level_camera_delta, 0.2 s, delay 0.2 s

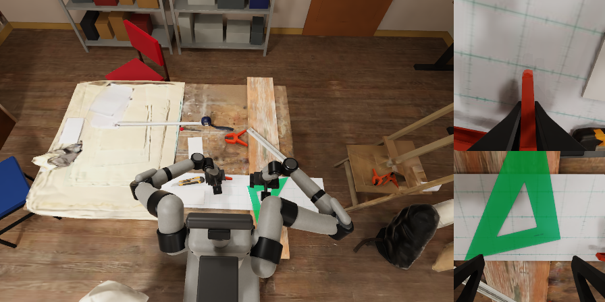R 185 1153 496, 0 100 -1, -100 0 5, 89. L -47 1264 548, 4 98 -18, -99 1 -17, 13. Camera 1304, 1 86 52, 100 -1 0

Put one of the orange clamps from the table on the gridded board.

L489501473501522499487
